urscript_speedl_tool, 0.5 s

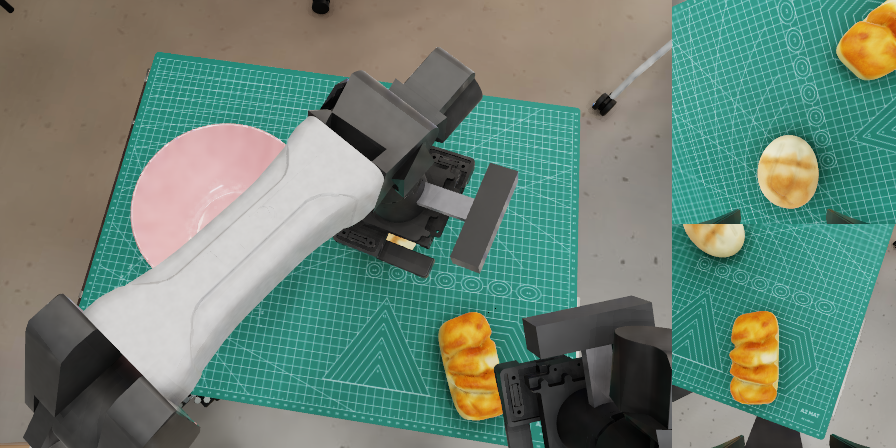R 207 588 -6, -8 91 40, 98 0 20, 73. L 47 600 224, 28 96 3, -42 15 -90, 74. Camera 690, 0 95 32, 100 0 0

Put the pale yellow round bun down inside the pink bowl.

speedl(in_tool([0.000, 0.000, 0.000, 0.00, 0.00, 0.00]), a=5) # right
rq_move(1) # right
speedl(in_tool([-0.001, 0.000, 0.054, -0.02, 0.02, 0.07]), a=5) # left
rq_move(1) # left
